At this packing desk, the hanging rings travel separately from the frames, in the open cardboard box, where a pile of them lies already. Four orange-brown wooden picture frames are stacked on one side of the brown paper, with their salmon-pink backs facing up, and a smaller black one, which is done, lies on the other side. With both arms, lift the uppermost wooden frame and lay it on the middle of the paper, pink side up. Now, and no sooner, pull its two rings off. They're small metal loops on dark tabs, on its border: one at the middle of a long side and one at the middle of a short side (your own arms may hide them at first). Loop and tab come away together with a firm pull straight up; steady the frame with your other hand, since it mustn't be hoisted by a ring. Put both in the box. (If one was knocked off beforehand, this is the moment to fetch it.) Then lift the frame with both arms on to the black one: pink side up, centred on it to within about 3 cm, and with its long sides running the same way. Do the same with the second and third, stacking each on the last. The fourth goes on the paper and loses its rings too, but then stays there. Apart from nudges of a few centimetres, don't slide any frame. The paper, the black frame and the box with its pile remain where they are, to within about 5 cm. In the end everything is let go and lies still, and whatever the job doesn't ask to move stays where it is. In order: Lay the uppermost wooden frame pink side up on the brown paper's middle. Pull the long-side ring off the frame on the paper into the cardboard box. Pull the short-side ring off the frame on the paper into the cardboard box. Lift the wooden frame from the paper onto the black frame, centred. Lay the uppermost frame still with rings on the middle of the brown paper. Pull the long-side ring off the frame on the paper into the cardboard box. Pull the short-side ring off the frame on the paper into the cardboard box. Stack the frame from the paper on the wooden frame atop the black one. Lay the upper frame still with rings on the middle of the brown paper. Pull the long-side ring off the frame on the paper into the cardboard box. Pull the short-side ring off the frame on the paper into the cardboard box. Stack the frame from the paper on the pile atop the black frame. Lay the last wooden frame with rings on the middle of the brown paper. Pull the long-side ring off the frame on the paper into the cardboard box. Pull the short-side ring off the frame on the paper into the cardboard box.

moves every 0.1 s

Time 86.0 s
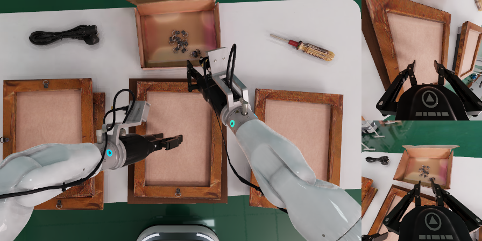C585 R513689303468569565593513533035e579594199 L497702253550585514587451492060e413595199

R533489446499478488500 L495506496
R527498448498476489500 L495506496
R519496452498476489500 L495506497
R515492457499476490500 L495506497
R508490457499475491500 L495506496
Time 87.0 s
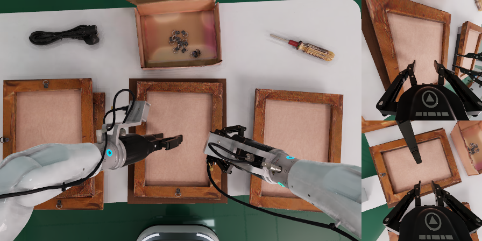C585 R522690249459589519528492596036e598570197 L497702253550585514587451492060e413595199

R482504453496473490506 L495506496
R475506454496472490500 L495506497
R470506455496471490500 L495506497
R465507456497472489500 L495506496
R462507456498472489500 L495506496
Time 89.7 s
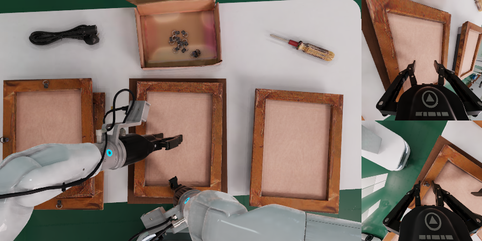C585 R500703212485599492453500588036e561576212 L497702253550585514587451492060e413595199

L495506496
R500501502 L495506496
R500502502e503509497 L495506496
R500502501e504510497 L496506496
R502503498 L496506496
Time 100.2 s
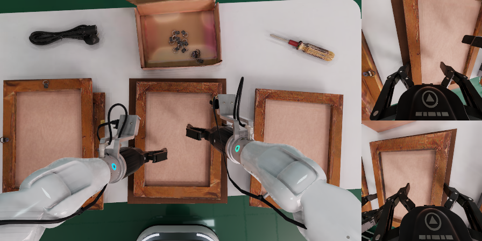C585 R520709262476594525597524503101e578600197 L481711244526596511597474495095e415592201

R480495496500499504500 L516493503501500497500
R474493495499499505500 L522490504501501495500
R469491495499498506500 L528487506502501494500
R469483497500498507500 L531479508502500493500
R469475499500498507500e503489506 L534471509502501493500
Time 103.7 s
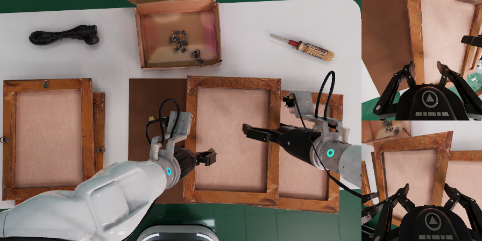C585 R559689260475593526597526502105e604585186 L517690243536593512593465490075e432586210

R532495490499502505500 L582473496503505482480
R532495489499501506500 L581474495503504480476
R531496490500501506500 L581473494502504479482
R531496489499502506500 L580473494502505477479
R531496489499501506500 L579473493501504476484
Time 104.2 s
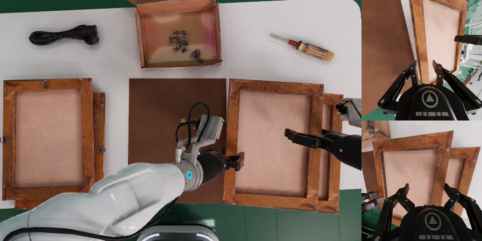C585 R587690256475593527597526500105e611582179 L541689241556582510582446483049e435595207

R525497491499500506500 L574475493500502477483
R518496494500500506500 L568477493500502479488
R502502498500500506500 L552485496500501482489
R487508500500499506500 L539492497499500485492
R474508502500498506500 L527493499499499489493
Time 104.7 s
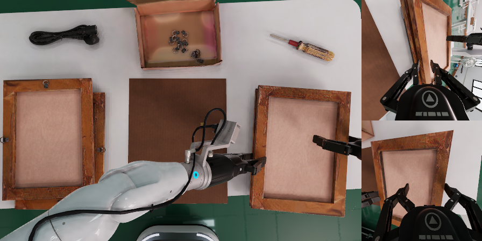C585 R604693252476593527597525498105e611581179 L557691238572569507569430479038e438604201

R469504504500498506500 L522488503500499491495
R469500504501498506500 L522483503500499492495
R469499504501498506500 L522482502499498493495
R482498502500499504500 L516485502500499496505
R494498501500500502500 L509490501501500498500
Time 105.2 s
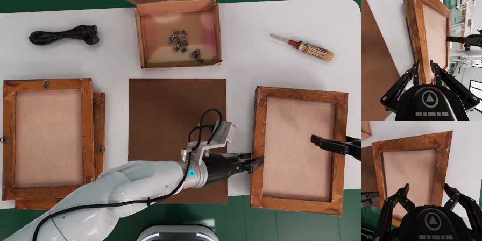C585 R604696252476593527597525497105e610583179 L556694238574567507567428481036e438606199

R503498500500500501500 L502494500
R511498500500500499500 L494498502501501499500
R509488502 L493490502e490491505
R507478502 L493482500
R506476502 L497475504
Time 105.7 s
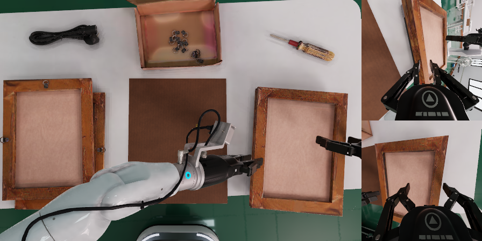C585 R607692252476594526597525498101e610581180 L555690237575566507566428480032e434603201

R508479502 L496478506
R505487502 L497488503
R503493502 L499495502
R502497501
R502498500
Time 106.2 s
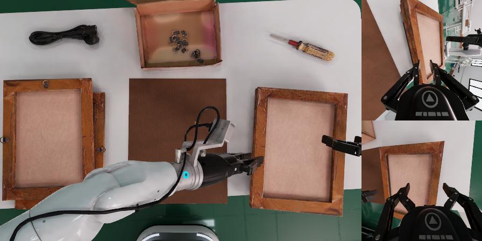C585 R608688252477594526597525498101e612578179 L554686238575566507566428479032e432601202

R502498501
R502498501
R501498501
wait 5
R487494500501499502500 L486495502500499502500
R473489498501498503500 L471489505501498503500
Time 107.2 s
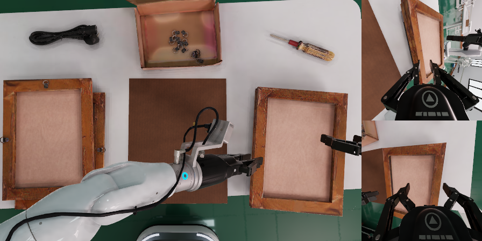C585 R604686253475593527596527498101e613578178 L551684238574567507567428480032e429599202

R455490495502497505490 L449490512503497505540
R445492493502496506490 L434494516504496507540
R439498490502496506460 L427501517504496507540
R437502491502496506460 L427504516504496507540
R436505491502495506460 L426506514502496507530
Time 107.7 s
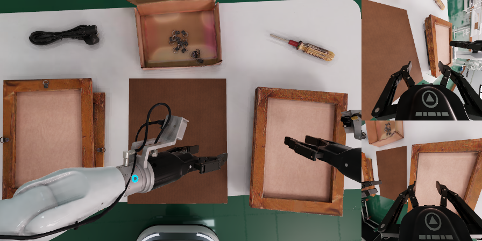C585 R575683251464588529593536505059e616581170 L521683243566574515575437480092e409590199

R436505492502495506468 L427506514502497506517
R433504493503495507480 L428505515502496506505
R431504493503495507490 L427506515501495506500
R432505492501495508500 L428505513502495507500
R430504493500493509500 L428505514503494507500
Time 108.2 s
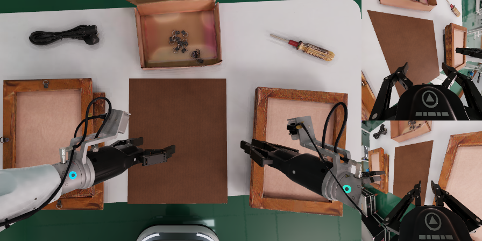C585 R546683248453583530588546513034e614587169 L491685249558579520581445481103e395585191

R429503493500493509500 L428505513504495507500e474495474
R427502494500493510500 L428506512503494507500e477496474
R428502493501493509500 L427509509502494507500
R428502493501494509500 L428509508502495507500
R427501492501494509500 L428507511502494506500
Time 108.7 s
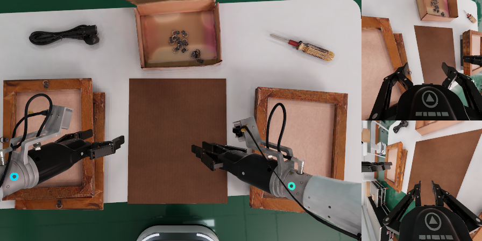C585 R514684246438574525579558522034e605597176 L457687255547583529588456483103e384581180

R427502493501495508500 L428507510502495506500
R427502494502496507500 L429507509502495507500
R426501493503496508500 L430507509502494507500
R425499491504496507500e464528504 L431506509502495506500
R427501491503497506500 L430506509502495506500
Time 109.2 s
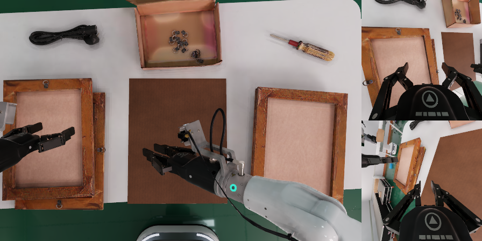C585 R478685244428565525570565531034e589609180 L419689262534586537594468488103e380579174

R424499491504498506500 L430507509501495506500
R425499491504499506500 L432507509501495506500
R430501489504497506500 L441508509502495504500
R435503490502497506500 L451509509502496503500
R457513493501498504500 L466518502500497502500
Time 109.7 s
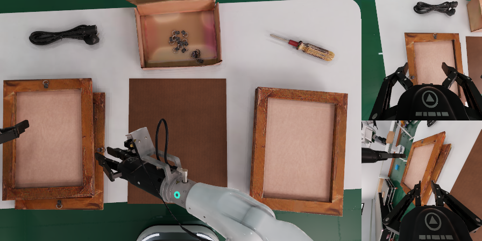C585 R447687242423557527563568537034e570619181 L388693266523588542597478493103e382581176

R474519494500498503500 L481522500
R491515497e492502501 L495515500
R496505498 L503507500
R498498501 L505500503
R500499502
